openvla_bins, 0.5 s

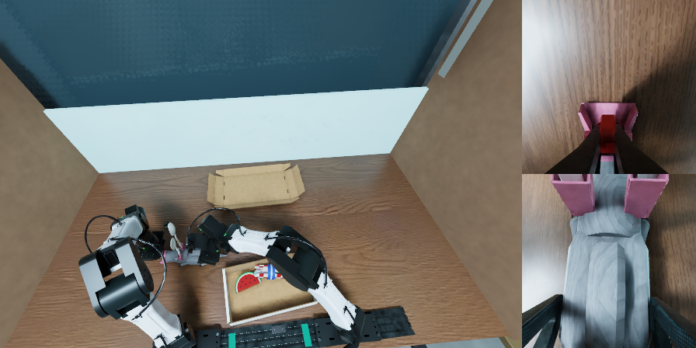R -231 310 842, -63 51 58, -1 -76 65, 62. L -389 308 836, 3 65 76, -2 -76 65, 10. Camera 872, -2 -65 -76

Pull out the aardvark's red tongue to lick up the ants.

134 140 137 123 133 124 57 129 126 128 126 109 147 69
